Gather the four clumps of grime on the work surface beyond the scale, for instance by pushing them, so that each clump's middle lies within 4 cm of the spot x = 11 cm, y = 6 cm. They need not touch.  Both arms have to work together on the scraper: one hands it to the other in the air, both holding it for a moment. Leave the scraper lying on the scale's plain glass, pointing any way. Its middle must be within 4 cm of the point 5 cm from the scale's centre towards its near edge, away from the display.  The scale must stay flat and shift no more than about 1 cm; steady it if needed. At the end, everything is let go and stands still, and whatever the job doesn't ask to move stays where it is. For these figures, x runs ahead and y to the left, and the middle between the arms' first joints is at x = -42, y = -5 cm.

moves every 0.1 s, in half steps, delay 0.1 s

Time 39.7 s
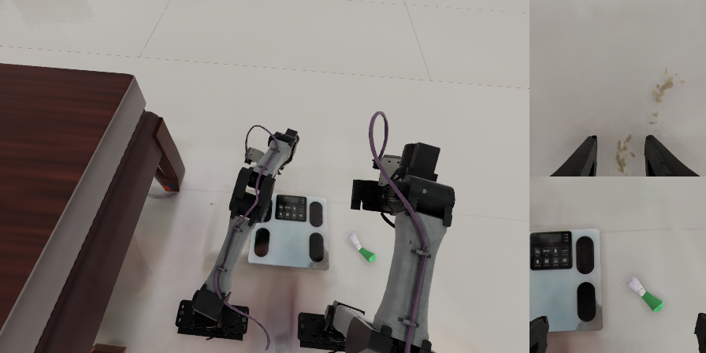C558 R570655333505588548599501488090 L499731398457588519540500591030

L503486501
L503486501
L503486501
L503486501
L503488501
L503494501
hold
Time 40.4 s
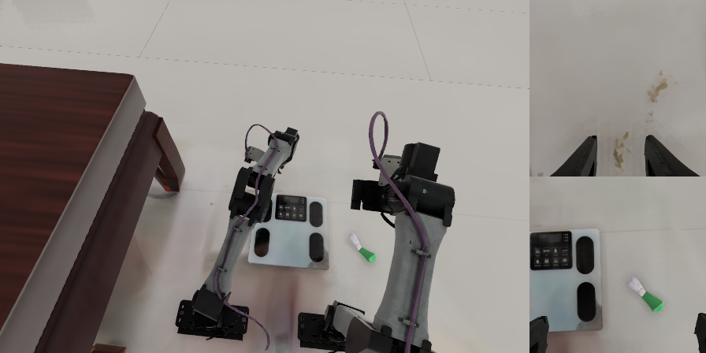C558 R570655333505588548599501488090 L499729399458588520540499591030

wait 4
L501514502
L500524506498502501500
L499530504496500501500
L499538503494500500500
L500550494490500501500
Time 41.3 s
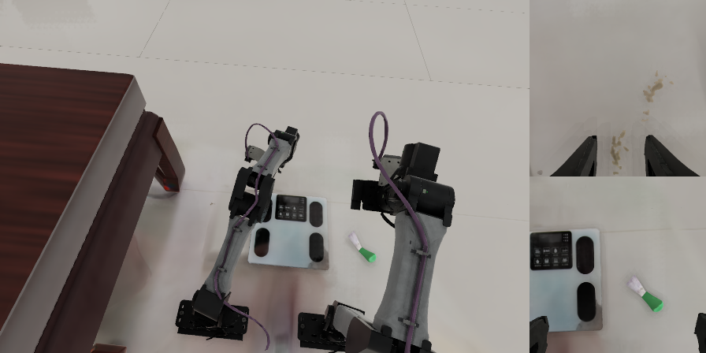C558 R570655333505588548599501488090 L500728400458588521541498591030

L496564482485500501500
L499568477483500499495
L501568477482500498495
L497562480483500499500
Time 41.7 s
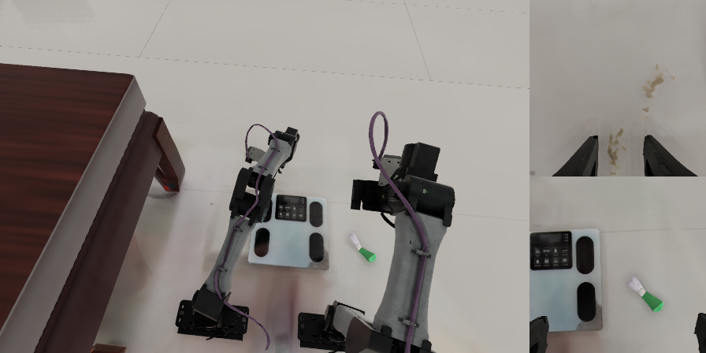C558 R570655333505588548599501488090 L500730399460589519541499591027

L495558480485500501500
L494554483486500503500
L494554483486500503500
L494554483486500503500
L494554483486500503500
